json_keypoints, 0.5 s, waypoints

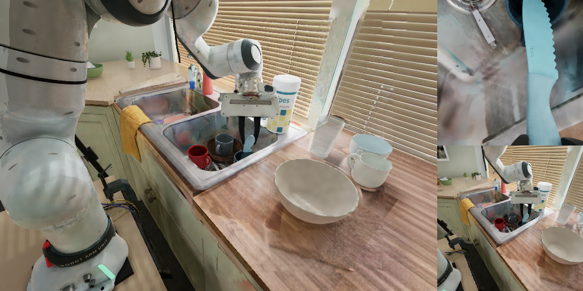R 522 -12 56, -36 -45 -82, 78 -62 -1, 31. Camera 72 -403 444, 51 64 -57, 79 -62 2
{"arm": {"points": [564.7, 41.5, 154.3, 501.3, 3.9, 56.1, 541.7, -28.0, 55.8]}}

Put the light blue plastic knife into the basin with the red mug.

{"arm": {"points": [568.5, 45.8, 137.9, 517.8, -1.6, 39.5, 533.5, -14.0, 39.4]}}
